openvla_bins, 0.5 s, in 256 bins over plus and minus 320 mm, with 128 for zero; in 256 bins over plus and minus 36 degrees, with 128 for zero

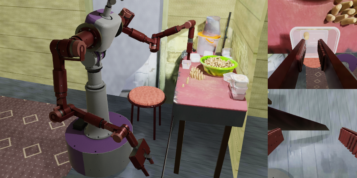R 91 472 1394, 48 84 25, -34 44 -83, 92. L 466 -266 2006, 0 88 47, -24 46 -86, 20. Base. Head 47 47. Camera 804, 0 -88 -48

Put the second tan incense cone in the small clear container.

128 128 128 128 128 128 255 118 151 82 127 139 134 55 128 128 128 128 128
